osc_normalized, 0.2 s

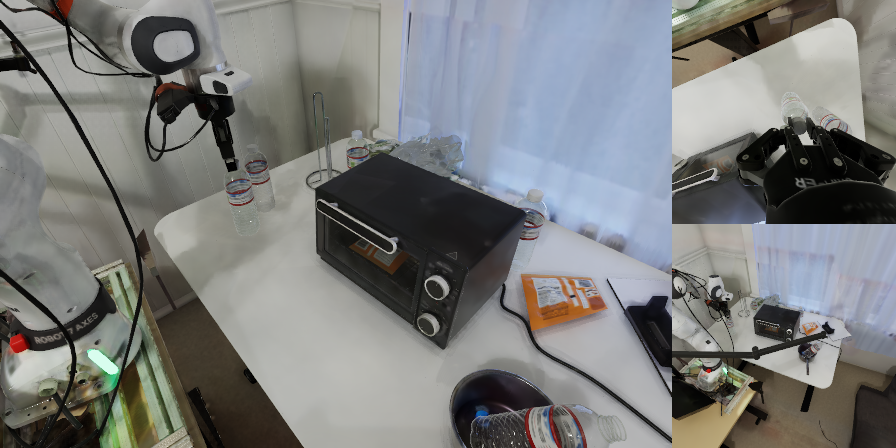R 368 185 227, 0 0 -100, 29 96 0, 29. Camera 153 -582 632, 42 66 -62, 82 -57 -6

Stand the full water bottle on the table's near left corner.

[-0.124, 0.191, 0.004, 0.001, 0.004, 0.120, 1.00]
